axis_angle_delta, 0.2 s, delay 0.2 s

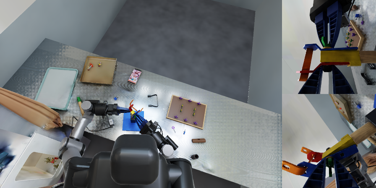R 339 -18 196, 76 65 -1, -41 46 -79, 15. L 382 28 196, -3 -100 1, -1 -1 -100, 18. Camera 30 -36 1193, 43 -1 -90, 1 -100 2

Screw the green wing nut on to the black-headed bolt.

right position: 0.0 0.0 0.0; rotation: 0.71 0.70 -0.01 45.4; gripper: 0.0
left rotation: 0.46 -0.31 -0.83 0.1; gripper: 0.0
